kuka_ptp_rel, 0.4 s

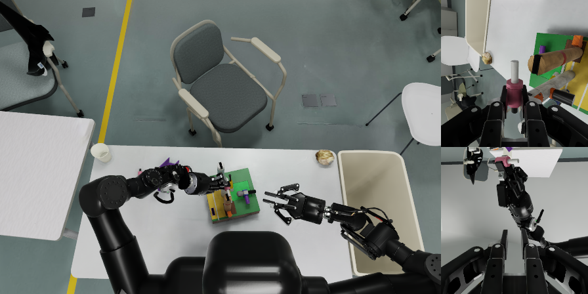R joints 46 -74 19 116 -108 -23 29, 285 -104 418, 26 95 -16, -96 26 -6, 21. L joints -117 25 47 -99 -18 -16 -4, 357 32 289, 21 -68 -70, -27 65 -71, 20. Camera 28 29 1372, 41 3 -91, 6 -100 0

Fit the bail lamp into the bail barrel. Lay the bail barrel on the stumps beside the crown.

R: GRIP(21.4)
L: PTP_REL {A1 1.40, A2 -1.18, A3 0.69, A4 0.19, A5 5.80, A6 2.56, A7 -3.09}
L: GRIP(0.0)
